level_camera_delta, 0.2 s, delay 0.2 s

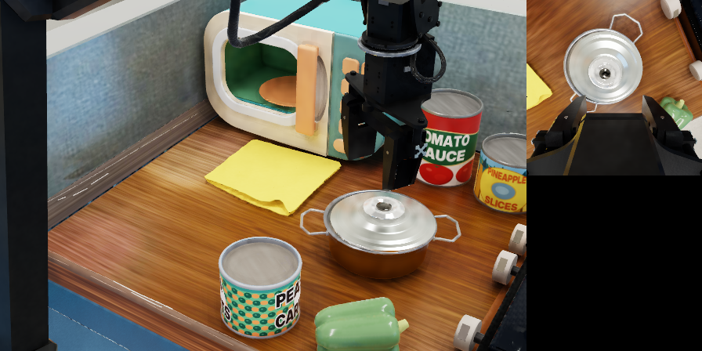R 93 292 509, 2 100 1, 43 0 -91, 51. Camera 402, 0 52 86, 100 0 0

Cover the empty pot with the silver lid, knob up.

R498497498500500500502
